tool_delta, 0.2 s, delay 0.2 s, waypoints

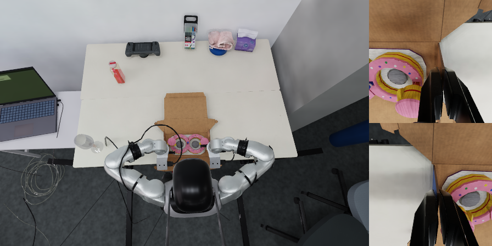R 134 945 157, 0 100 0, -100 0 -4, 2. L -100 944 149, 0 100 0, -100 0 -4, 2. Camera 1016, 0 95 31, 100 0 0

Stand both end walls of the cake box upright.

R502501500500501501498 L505503502500500500498
